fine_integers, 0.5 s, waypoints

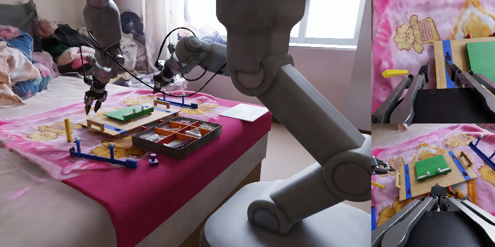R 434 62 168, 72 -13 -69, -26 -96 -10, 0. L 612 263 95, 50 1 -87, 2 -100 0, 37. Camera -461 948 466, 59 -73 -33, -78 -63 0
43353,6225,16824,28349,-4421,12349,0,61231,26303,9528,-30321,-335,-8138,3659

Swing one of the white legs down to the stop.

43303,6198,16708,28348,-4461,12311,0,62411,26318,4919,-30220,-140,-8131,3620
